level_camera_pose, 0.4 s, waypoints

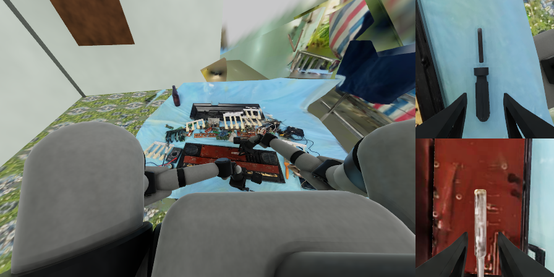R 219 643 481, -42 91 5, 10 -1 99, 33. L 183 614 246, 42 89 -17, -38 0 -92, 42. Base. Camera 662, 0 72 69, 100 0 0
R555661370458591505510499599033 L546654311542589483462500408042 B500500500

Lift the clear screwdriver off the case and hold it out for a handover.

R555661370459591505510499599033 L547657312541589482460500408041
